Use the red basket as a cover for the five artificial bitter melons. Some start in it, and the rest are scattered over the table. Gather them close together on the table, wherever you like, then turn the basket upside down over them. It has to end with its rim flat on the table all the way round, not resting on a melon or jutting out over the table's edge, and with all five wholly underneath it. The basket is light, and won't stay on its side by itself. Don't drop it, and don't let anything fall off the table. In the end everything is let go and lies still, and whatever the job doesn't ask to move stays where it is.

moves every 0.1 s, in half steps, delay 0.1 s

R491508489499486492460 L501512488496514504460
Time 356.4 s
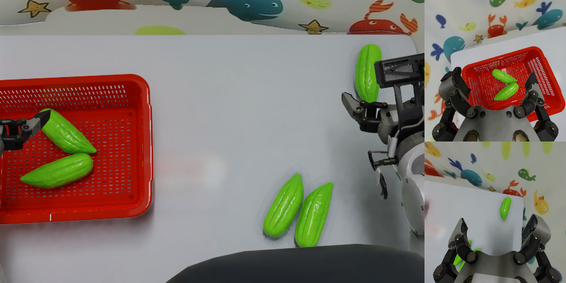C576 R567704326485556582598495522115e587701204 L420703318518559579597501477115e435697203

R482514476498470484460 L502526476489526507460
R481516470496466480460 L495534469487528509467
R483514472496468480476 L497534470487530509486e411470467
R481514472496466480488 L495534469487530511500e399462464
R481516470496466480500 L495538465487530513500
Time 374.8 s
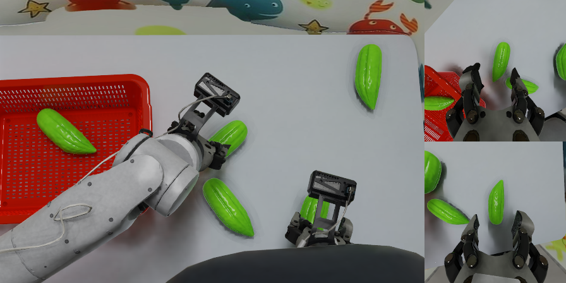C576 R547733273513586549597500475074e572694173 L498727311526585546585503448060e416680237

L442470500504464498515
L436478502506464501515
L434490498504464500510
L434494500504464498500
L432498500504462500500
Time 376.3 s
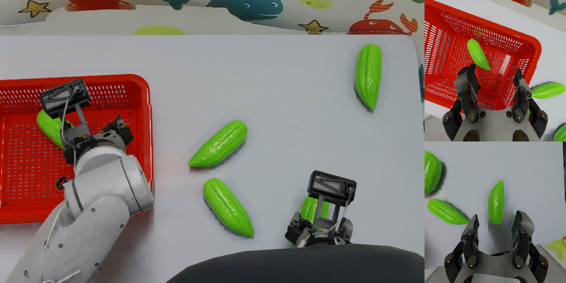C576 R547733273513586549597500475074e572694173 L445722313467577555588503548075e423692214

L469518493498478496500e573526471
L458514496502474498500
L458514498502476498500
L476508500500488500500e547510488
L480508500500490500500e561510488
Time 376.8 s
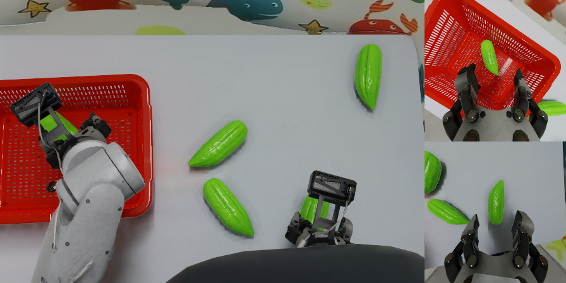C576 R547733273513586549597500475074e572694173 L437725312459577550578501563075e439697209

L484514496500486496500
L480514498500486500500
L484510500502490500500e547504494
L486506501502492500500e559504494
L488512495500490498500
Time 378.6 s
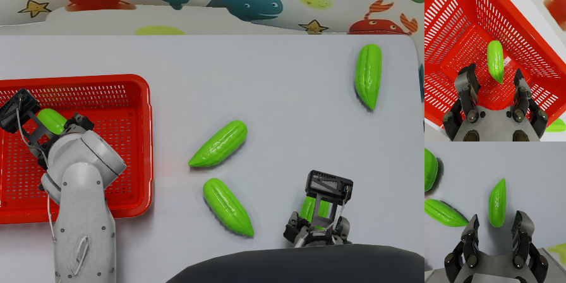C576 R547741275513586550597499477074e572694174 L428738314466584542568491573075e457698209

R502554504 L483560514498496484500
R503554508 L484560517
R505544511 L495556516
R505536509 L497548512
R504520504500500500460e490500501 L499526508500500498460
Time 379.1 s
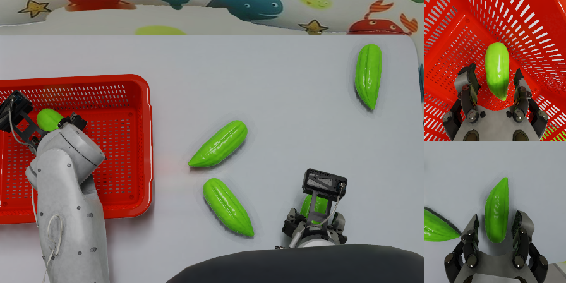C576 R548752277512586549597500476068e569694174 L425752318469586541566488574069e458697213

R502506502500500500460e488498497 L502508502500500498460
R500502500500502500460 L502498504500500498460
R500502498500500500460 L502498502500502500460
R500502498498500500460 L502498502500502500460
R500500498498500500460 L500498502500500500460
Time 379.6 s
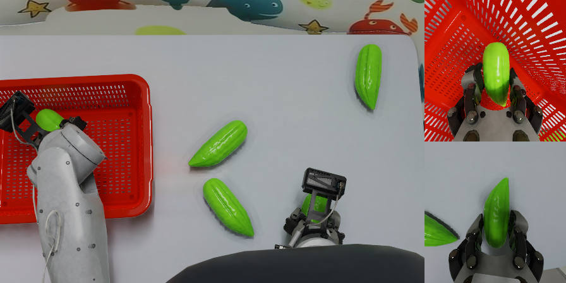C576 R548752277513586549597499476053e567694174 L425753318469586541566488574052e457697214

R500462498 L496452498
R500426498 L493408493
R495400508 L488384497
R495398510 L490384495
R495436510e468496499 L494428499
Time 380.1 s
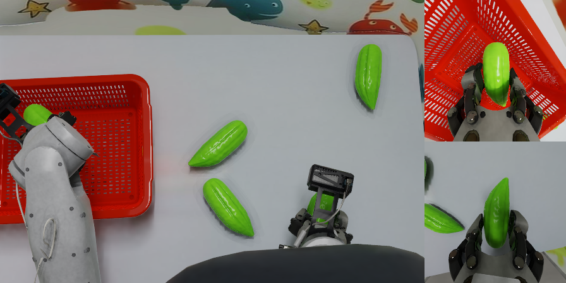C576 R548735276513587548597498477053e566694174 L424731316470586540566489574052e456697214

R493474509506500505490e474494494 L497474506e506498505
R498494500 Le510500501
R502494502
R502494504
R502494504
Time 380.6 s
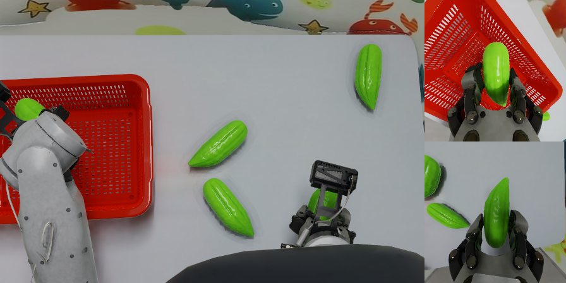C576 R548734276512587548597500476053e563693173 L424730316470586541566488574052e455697215

R500494504
R500496502
hold
hold
hold
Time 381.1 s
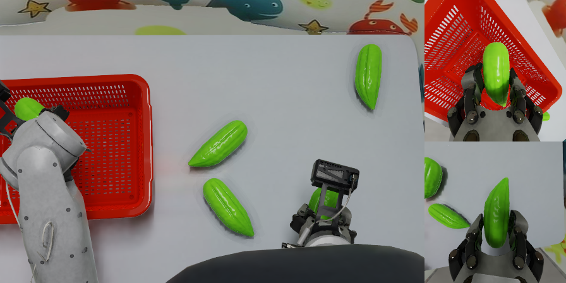C576 R547733277511586549598500478053e563693174 L424729316469586541567488573052e456697215

hold
R483498508500486498490 L512474501502506502490
R468498517500472498490 L526446502502512502490
R473500513500478500490e489504509 L524450506504510502490
R473504513498476500490e483502508 L533464509505518507490e520498498
R462506515496468500490 L552474507505530509490e523500486
R460506520498464500490 L566480508505536509490
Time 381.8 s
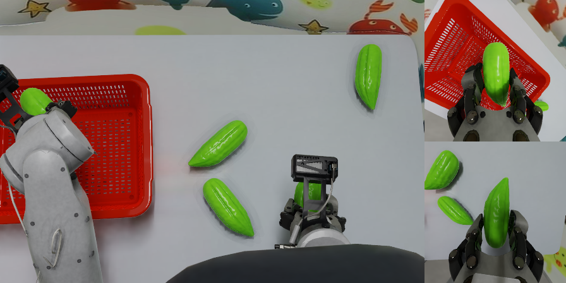C576 R539732281499586551600500501053e563695177 L432720318473583548578490562052e457697215

R460504520500464498490e499512528 L564488506505536511490
R462504520500464498490e491512529 L564494506503536510490
R458506520498464500490 L566498506501536508490
R462512522498464498490 L566498508501536510490
R464516523498464498490 L566498506503536510490e501500490
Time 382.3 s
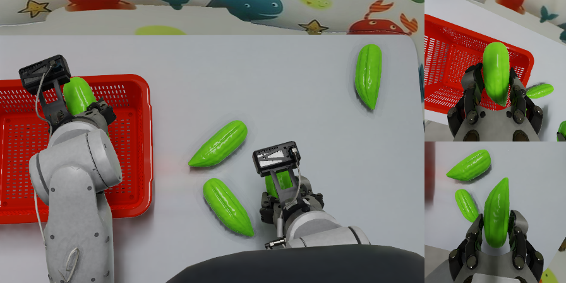C576 R528732287481586548593500536053e564698185 L449718320483580558595497532052e456698211

R470528517498464498490e505512535 L566500506501536508490e503500494
R476536516500464498490e509510531 L568502506497536506490
R483552510498474498490 L568500508497536508490
R493562507498482496490 L566500508499536510490
R500570500496490498490 L568500508497538508490
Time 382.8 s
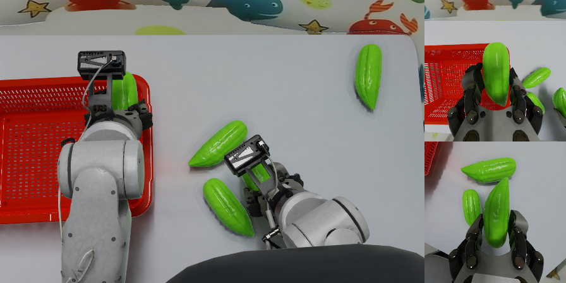C576 R521742291469585542580500560053e566701192 L468718322499579561600505495052e455698213

R506570499 L568500508495538506490
R506556497 L566500508494536503490e507494529
R507540495 L566504508494536503490e509494529
R507524495498500498514 L566512508494536501490
R507516495498502498509 L564518506494536501490
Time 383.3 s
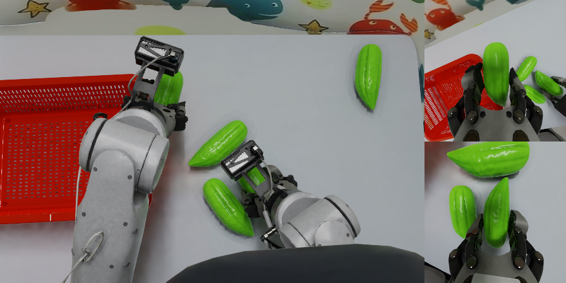C576 R521750291469586541579500561054e568701193 L484719324515582555593507465052e455697219

R506480497498502498506 L548524505494530501490
R506450499 L536528505494526501490
R500426504500502502500 L530530505494524501490
R498452504 L518518504498514502490
R508460517497510506500 L516530502496518500490
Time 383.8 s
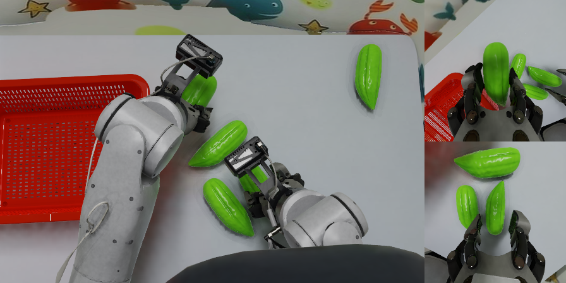C576 R522740291470587540581501559061e566701195 L494726325527585546582505442052e453695226

R522456522491516507500 L524550500494532497490
R536458542491520509500 L516564500492536499490
R543474550493520509500 L508566501492534499490e463488535
R551490553491520507513 L500568500494522499490e467490525
R551502551487520505513 L492570499496512502490
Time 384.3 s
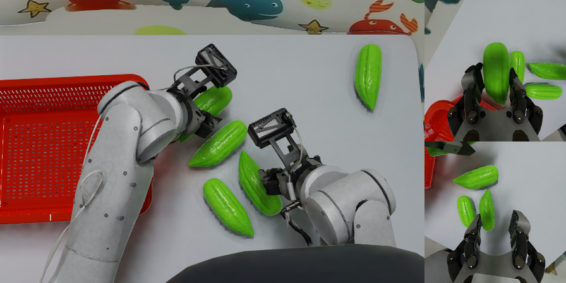C576 R531732301469587538589512545069e568702205 L497741325540586533563500423052e448693230

R548504549488518503509 L498566496496510500490
R560508550490514497500 L498552498
R567510553490516495500e595484575 L496540500
R558508548488516497500e576480566 L498532498
R562506550489516493500 L498502498500500502514
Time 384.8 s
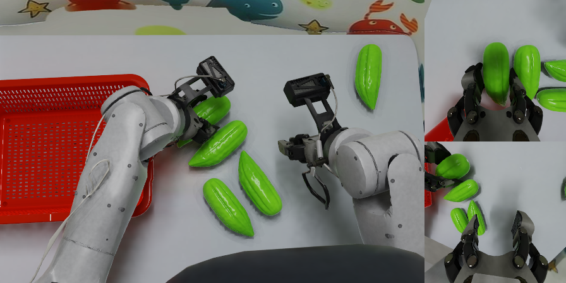C576 R542732312471589535593518531075e584700221 L497752325541586530561499421052e447693232

R559506552488518495500 L498472498502500504509
R558506550490516495500 L500460502502500502507
R547506539490514495500e540472548 L498448498504500504500
R537506530490512495500e536472542 L496434498509500507500
R541504532493510493500 L500424498511500507500
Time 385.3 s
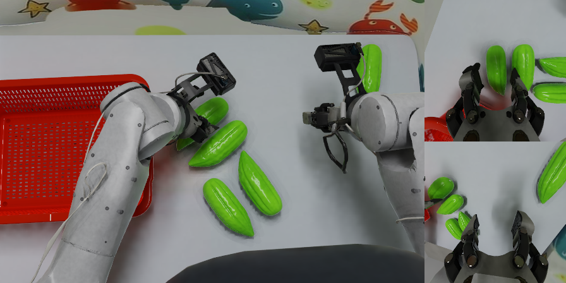C576 R552733323478593530597518517075e594694234 L497741325537587533561505421060e446693231

R530504521494508495500 L498452496505500507500
R530506523492510495500e525474531 L493454489509502509500
R537508530490512495500e528468541 L484442480515502515500
R543504532495512491500 L486446483515502513500e471502487
R543502534493514491500 L475462469515502513472e456504476
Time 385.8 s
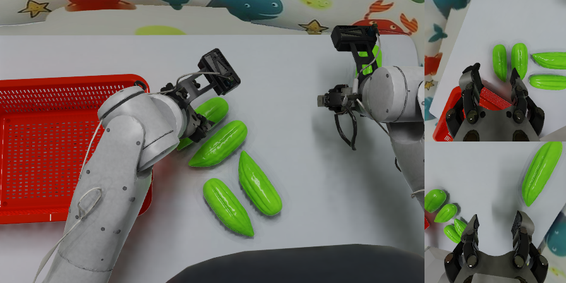C576 R560732330484595528599515508075e598688243 L494727322529586542559518421060e443694227

R546506541489516491500e512462547 L458470456516504518472
R548502545491518491500e513456553 L459474450516504518483
R552500541493516489500 L457482448517502516500
R545502534493514489500 L455492445517502516500
R533504529493512491500 L453498443519504516500e434492431
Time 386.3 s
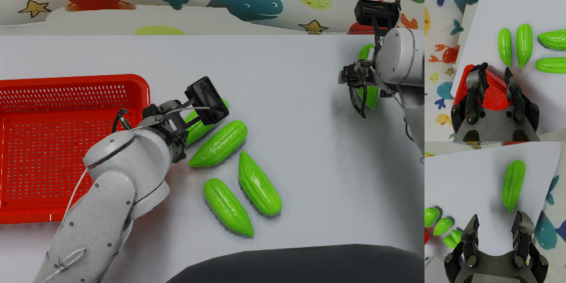C576 R570733340495597523600507494075e600681252 L482720312517582555553540425033e431694215

R526504525493510493500e505464535 L455496442519504516500e430484429
R524504520494510495500e511464529 L453496441518504518500
R534500519497510492500 L455496442519506516500
R529502515497508494500 L456498440521504516500
R521504514494506495500 L454498439521504516500
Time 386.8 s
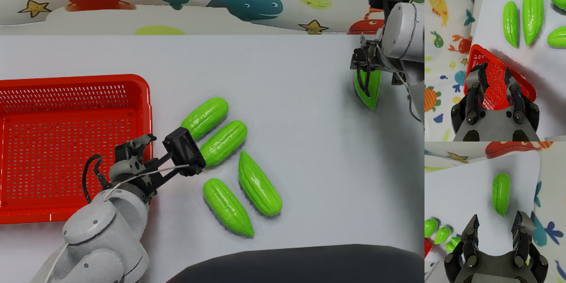C576 R576733346501598520599502487075e599674259 L468718298506569572543564436033e413686196

R515504511494506495500e502474520 L458500438521506516500
R513502509496506498500e506474517 L456498440522504518500
R520502506 L458500438520504518500
R516504500 L458500438521506516500
R508504497 L456502440523506516500
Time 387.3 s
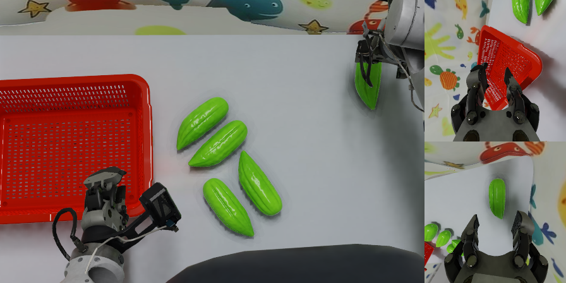C576 R577732347502598518599500485075e599670262 L457715286500552585531581451033e400672182

R508504497e514484503 L454506439522504518500e464426460
R506504497e516482505 L451514441522504518500e475438467
R516502500 L449522443523502516500
R506502501 L447532449524502518500
L448538455524502518500
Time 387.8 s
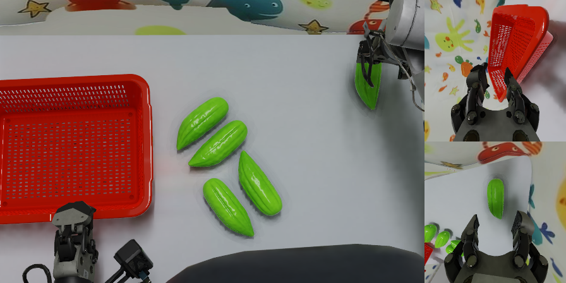C576 R578733347503598518599500484075e601668263 L443716273495525597515596476033e394658173

L453544463523502516500
Re516478505 L462542474519502514500
Re518476506 L470538481515500511500
R512498501 L483520490510500505500
L486518495508500503500
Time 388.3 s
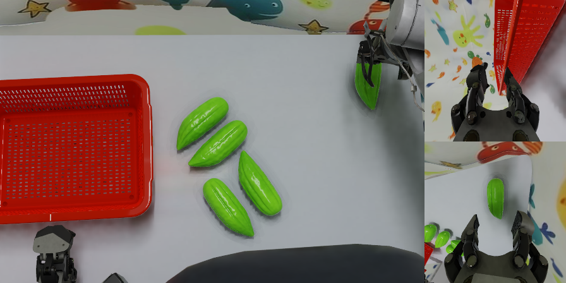C576 R578733347504598518599499484075e602666263 L436724269495510599506599490033e397660170

R496502498 L486516495508500505500
R496502498 L487520493506500505500
Re512482505 L490514495506500503500e519514486
Re512480505 L490512497506500503500e522514482
R508498501 L488510495506498503500
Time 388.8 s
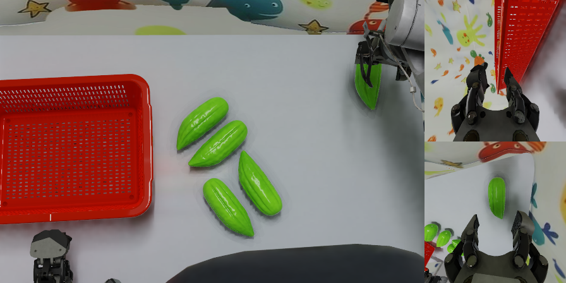C576 R578733347503598518599500484075e603665264 L433727268495503600502600497033e400664168

L488512495
L490512497504500502500
R496500500 L494508497
L498504498e513506487
Re506486505 Le511502489
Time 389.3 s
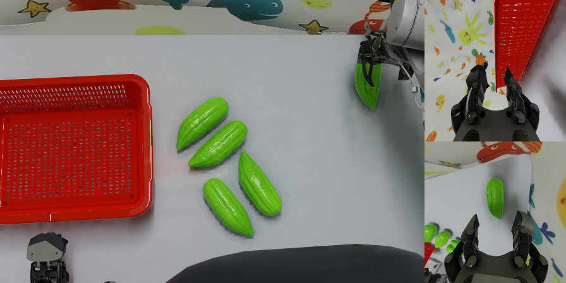C576 R578733347503598517599500484075e604663264 L432729267496500600501600500033e403666167

Re506488503 L496500498
R506500501
hold
R496502498
hold
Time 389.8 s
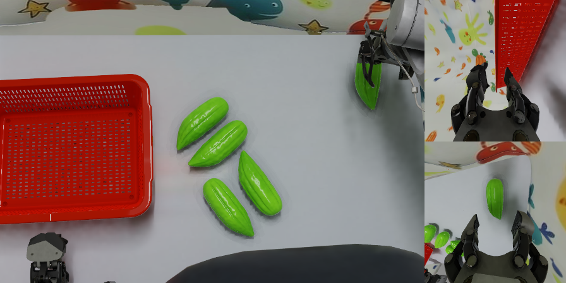C576 R578733347503598517599500484075e604662264 L431729267495500600501600500033e404666166

hold
hold
hold
R502528504 L498500524502498500500
R501556510500502500500 L495500548
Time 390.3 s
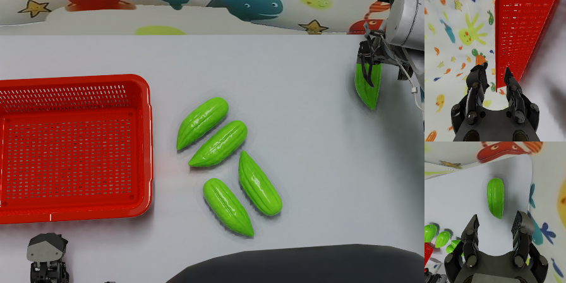C576 R579736348503598518599500483075e602664265 L431729270494500600501600500033e404667167

R498574504 L496498546
R494574503 L497498532
R494566501 L500502524e510512501
R494560499 L500500522e512512499
R494534499500502500460 L497500514502500502468
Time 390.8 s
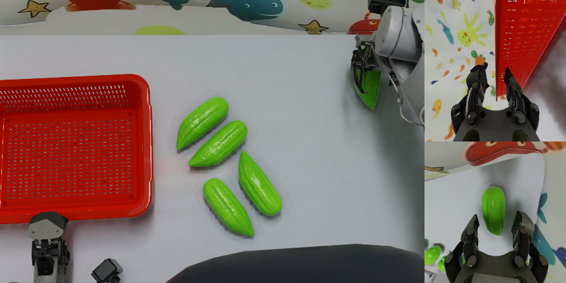C576 R579752350504598518598499483068e596667266 L431729277494500600501600500026e405670169

R494512495500502500460 L497500506502500502468
R496502500500500502460 L498500502500500500481
R496500500500498502460
R498500500500500500460
R498500500500500500460
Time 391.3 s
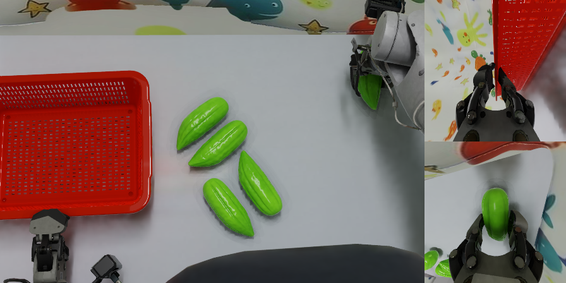C576 R579753350504598518598499482052e595668266 L430729278495500600501600500006e405670169

hold
hold
R496476500 L500484500501500494496
R496450500 L500468500501500490496
R502436504 L502448500502500484496
R506436505 L502436500502500478496
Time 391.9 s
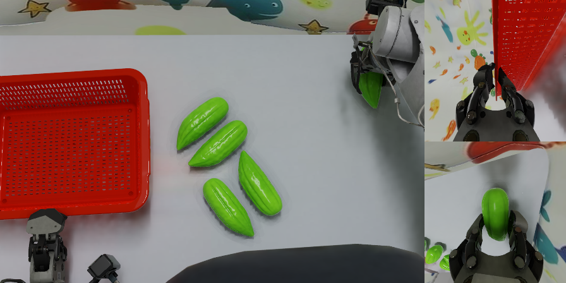C576 R578745349503598517598500482052e597666266 L430724278494501600508600500006e402667169

R504436502 L504434500504502474496e479462490
R504434504 L504438500505502472496e483462488
R504460504 L500462500502500482496
R504486502 L502484500
L502496500
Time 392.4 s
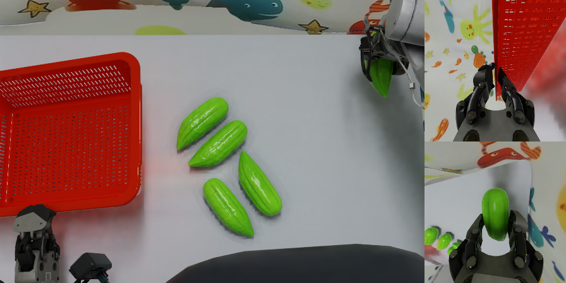C576 R578734350503598518598500482052e602662266 L430714277494501600525597501006e398660168

L502496502
L502494502
L502494502
L502496502
hold
hold
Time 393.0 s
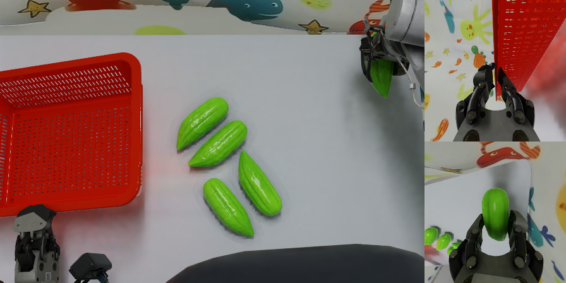C576 R578734349503598518599500483052e604663265 L430713278494500600526596502006e397658168

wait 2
R480498482500490500490 L500488500501500490496
R461498462500482500490 L500478500502500478496
R452500451500476500490 L504474498502502474496
R454500451500476500490 L506478499500502474496e499484488
R454500451500478500490 L506484499500502474496e508490481
R454500451500478500490e521490490 L500486498501500472496
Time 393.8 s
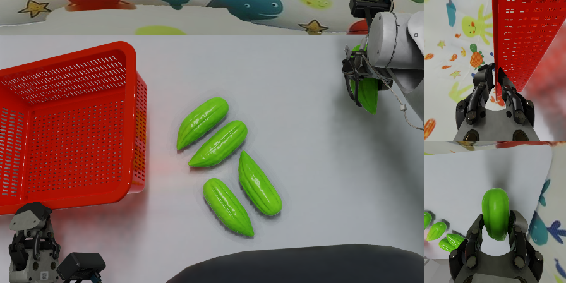C576 R567733339500598519600500501052e608663262 L431707278495499600546589503006e395656168

R454500451498476500490e521488494 L502488498501502472496
R460496456500476498490 L506488499500504474496e503492488
R456494456502476500490 L508490499500504474496e514498475
R452498451500476500490 L500490498502500474496
R452500451500476500490 L504492498500502474496
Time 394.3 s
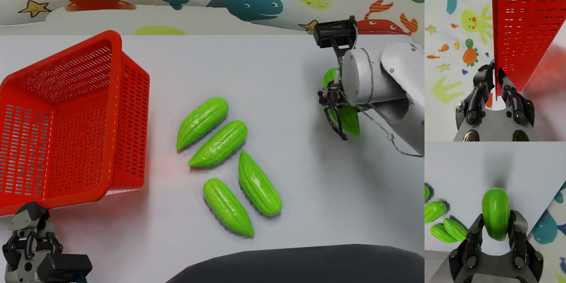C576 R554733325496598518597499524052e611662260 L432704278497499600569572503006e396654165

R452498451500476502490e506488503 L506492499500504474496e516500475
R454498451500476502490e506484505 L508492499500504474496e532506461
R456494458500476498490 L500494498500500474496
R452496455500476500490 L504494500500502474496
R448496453500476502490 L506494501498504474496e531506469
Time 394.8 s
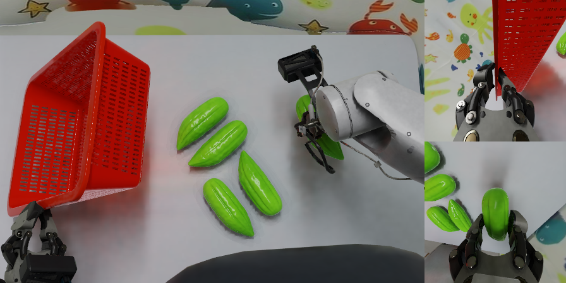C576 R543733313493598516590500543052e611661260 L435703278501500600585553499006e400654161

R448500451500476500490 L506492499498504474496e536506463
R448504451500476500490e489492513 L498492498501500472496
R452520455500474502490e487494513 L504494500501502472496
R459532466502476500490 L504496500498502474496
R472548475500484500490 L504496498498502474496
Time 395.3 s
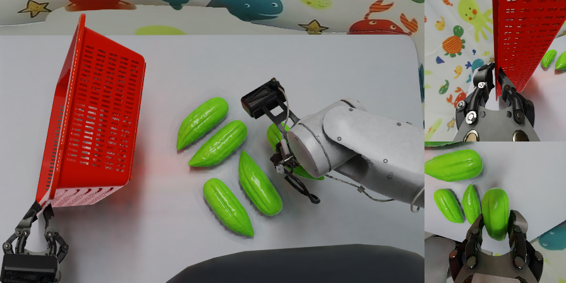C576 R532738302489598515580500560052e609662261 L436701278503500600595530497006e404655156

R479560484500488502490 L506496499498502474496
R494564495 L506498499498502474496
R500562498 L504496498501502472496
R500546500 L504498500501502472496
R500532500 L502500500498502474496
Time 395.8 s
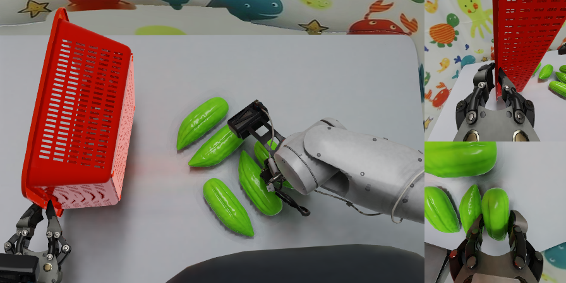C576 R531751301488598514578500563052e606666261 L437700278505499600600505495006e406655155

R500514504500500500514 L500500500498502474496
R500506504500500500509 L502498498498502474496
R502472504500500500507 L502498498498502478496
R501446506 L500498498498502482496e511500491
R499436510 L500498500499500486496e511502491
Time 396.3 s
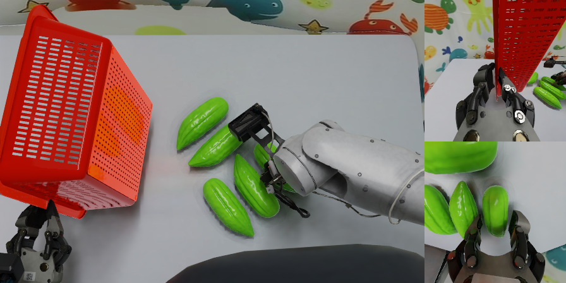C576 R531747300489599513577500563060e607666261 L438700278507500600599486493006e406655154

R499446510 L498500500499500488496
R505460509 L504498500499504490496
R509468511 L502498498499506492496
R511474511 L502500498499506494496
R509478511 L502500500501506494496
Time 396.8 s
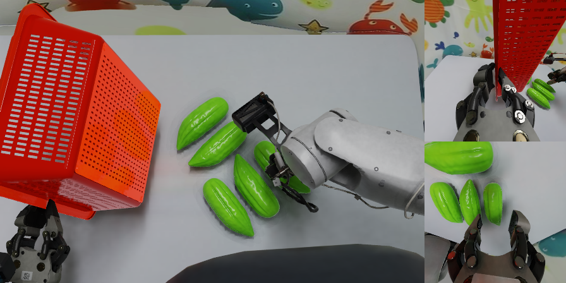C576 R533738302489598513577500563060e609661262 L438700278510500600597478490006e407654154

R507482509 L502500500500504496496
R505484507 L500502500498502496496
R503484506e505478509 L500500498498504496496
R503484506e505474509 L502500498500504496496
R507486511 L502500498500504496496
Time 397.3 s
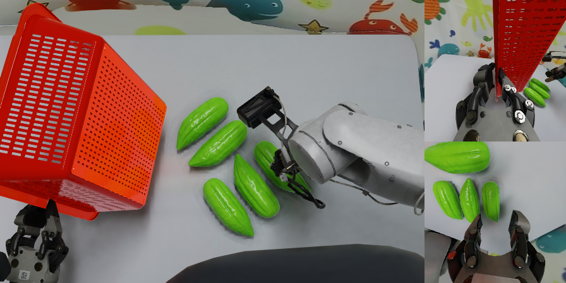C576 R535735303489598513577501563060e611659262 L438699278513500599596475488006e406654154

R503492506
R500496502
hold
hold
hold
hold
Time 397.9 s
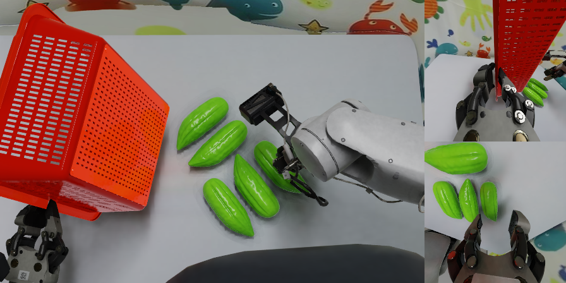C576 R535734303489598514578500563060e613657262 L439699278514500599596474487006e404653156

hold
R521496512 L504500500497510488496
R542494522 L508500501494520477496
R555492533 L514500503492524475496
R559492536 L520502504490524475496
R559492538 L528500505490522475496
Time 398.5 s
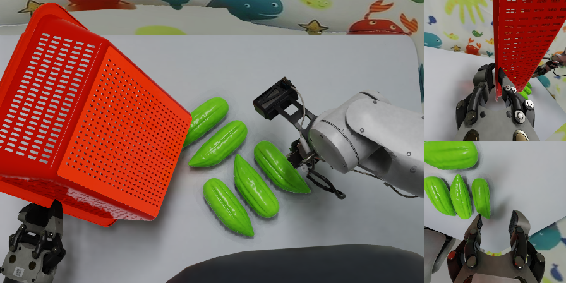C576 R544732307488598513576501565060e616655260 L442699278530501595585455474006e400651159

R557492536 L533500507488522475496
R553492533 L543500508486524475496
R549494531 L547500509486524477496
R544494528 L553504509484522476496e489516527
R540494526 L557512509482520476496e493526527
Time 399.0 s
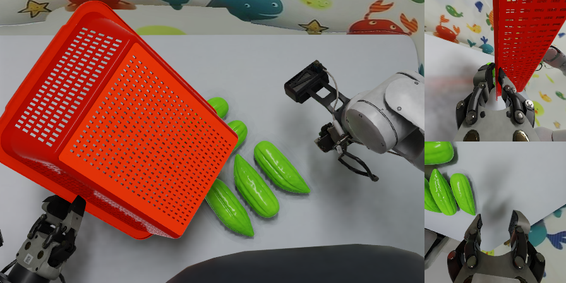C576 R556731314488598513577501564060e621652256 L455700280551504586563430466006e394652168

R534496523 L559514512480520476496
R532496521 L563514512480520478496
R528496519 L565512510478520478496
R526496519 L567514510476518478496
R523496516 L563518510476516480496
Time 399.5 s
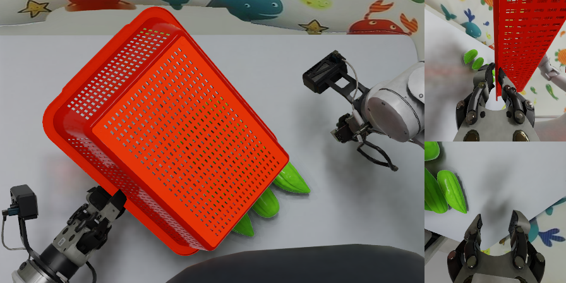C576 R562730317488598513577501564060e623650255 L471705282565509575542413475006e393659176

R521496516e504486502 L563520510474516479496
R519496514e504486502 L559520510472514481496
R521498512 L555520511471512483496e520544522
R513500509 L547530509469510483496e526546519
R507502507 L541540508467508483496
